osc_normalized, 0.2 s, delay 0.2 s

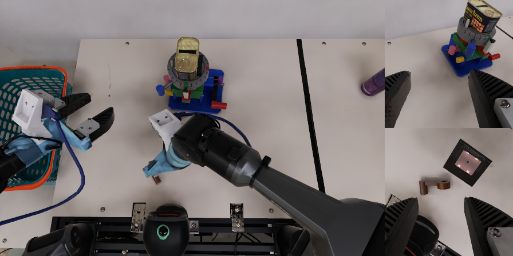R 194 31 104, -1 25 -97, 52 -83 -22, 55. L 309 202 194, 71 -55 -44, -53 -83 19, 68. Camera 109 -27 685, 29 1 -96, 1 -100 -1

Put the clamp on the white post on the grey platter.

[-0.007, -0.001, -0.041, 0.000, 0.002, 0.004, -0.18, 0.000, 0.000, 0.000, 0.000, 0.000, 0.000, -0.47]
